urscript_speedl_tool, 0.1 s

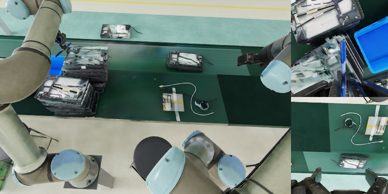R 442 503 476, 3 87 49, -100 2 2, 88. L -440 652 722, 18 98 -10, -87 20 45, 9. Camera 927, 2 85 52, 100 -2 0

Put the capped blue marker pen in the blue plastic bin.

speedl(in_tool([0.000, 0.000, 0.000, 0.00, 0.00, 0.00]), a=5) # right
rq_move(0) # right
speedl(in_tool([0.102, 0.265, -0.026, 0.08, -0.03, -0.46]), a=5) # left
rq_move(253) # left
